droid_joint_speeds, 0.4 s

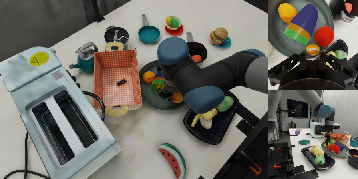R joints -195 -70 111 -126 -104 14, 522 -64 68, -14 -21 -97, -46 -85 26, 46. Camera 410 249 677, 35 -30 -89, -65 -76 0

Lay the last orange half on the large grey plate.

[0.00, 0.02, 0.01, -0.03, 0.00, 0.00, 0.93]
